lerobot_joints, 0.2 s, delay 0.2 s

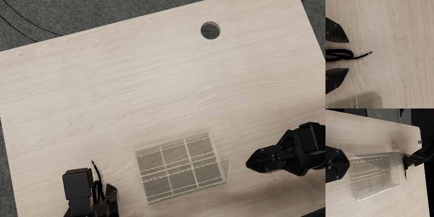R joints 23 -58 22 -116 -8 8 41, 225 -144 111, 6 71 -71, 99 -13 -4, 0. L joints 32 21 -11 -125 28 54 22, 258 187 43, 50 -7 -86, -14 -99 0, 50. Camera 156 66 956, 26 -7 -96, -27 -96 0
{"right_j1.pos": 23.2, "right_j2.pos": -58.5, "right_j3.pos": 22.1, "right_j4.pos": -115.8, "right_j5.pos": -7.8, "right_j6.pos": 8.1, "right_j7.pos": 40.6, "right_grip.pos": 0, "left_j1.pos": 31.6, "left_j2.pos": 21.0, "left_j3.pos": -11.5, "left_j4.pos": -125.4, "left_j5.pos": 27.7, "left_j6.pos": 53.5, "left_j7.pos": 21.6, "left_grip.pos": 47}

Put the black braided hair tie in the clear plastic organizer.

{"right_j1.pos": 23.2, "right_j2.pos": -58.5, "right_j3.pos": 22.1, "right_j4.pos": -115.8, "right_j5.pos": -7.8, "right_j6.pos": 8.1, "right_j7.pos": 40.6, "right_grip.pos": 0, "left_j1.pos": 30.3, "left_j2.pos": 22.4, "left_j3.pos": -13.5, "left_j4.pos": -121.4, "left_j5.pos": 28.4, "left_j6.pos": 49.9, "left_j7.pos": 22.0, "left_grip.pos": 46}
